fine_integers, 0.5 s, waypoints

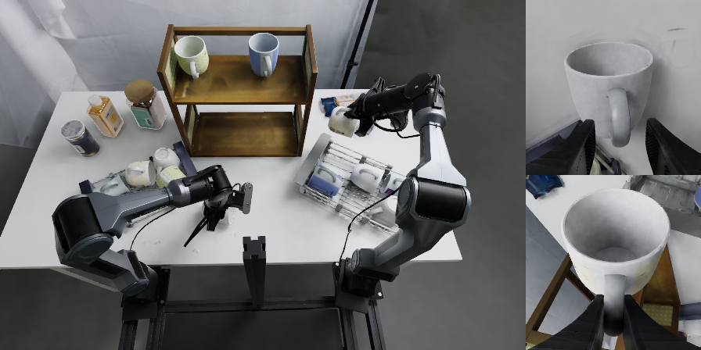R 393 -283 263, 45 42 -78, -87 41 -29, 13. L 183 96 113, 18 12 -98, -97 16 -16, 36. Camera -162 -22 900, 49 -2 -87, -2 -100 0
39282,-28289,26287,-14242,20239,1170,1266,18253,9551,11336,-19049,22142,-399,3615

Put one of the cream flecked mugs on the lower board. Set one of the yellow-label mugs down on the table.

39284,-28295,26284,-14260,20249,1153,0,18705,9715,9558,-18769,21172,-2057,3646
